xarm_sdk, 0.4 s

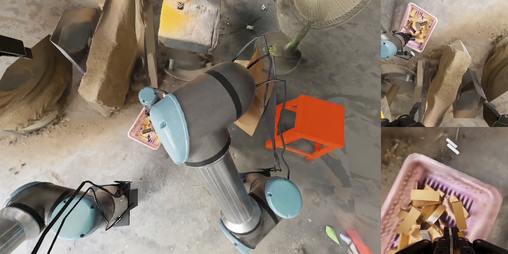R 432 113 -352, 8 -1 -100, -9 -100 1, 6. L 375 366 239, 50 -2 -87, 0 100 -2, 88. Camera 80 -1 566, 29 -7 -96, -9 -100 4
right.set_servo_cartesian([431.5, 112.7, -352.1, 179.7, -4.4, -5.4])
right.set_gripper_position(60)
left.set_servo_cartesian([375.2, 365.9, 239.0, -179.0, 29.8, -179.8])
left.set_gripper_position(850)

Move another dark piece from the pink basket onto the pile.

right.set_servo_cartesian([430.3, 107.9, -345.4, 179.8, -4.5, -5.4])
right.set_gripper_position(0)
